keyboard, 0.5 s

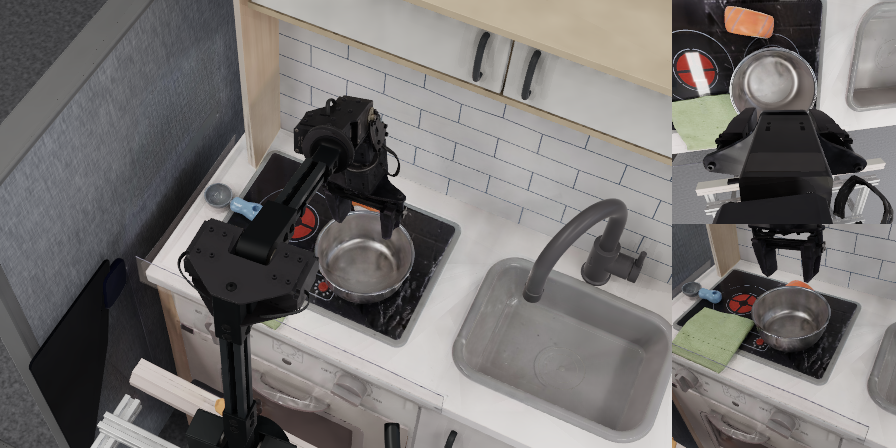R 49 996 670, 10 98 -14, 87 -16 -47, 56. Camera 1190, 1 83 55, 100 -2 0

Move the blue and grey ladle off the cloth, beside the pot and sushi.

> a21 f10 w12 q14 j2 x16
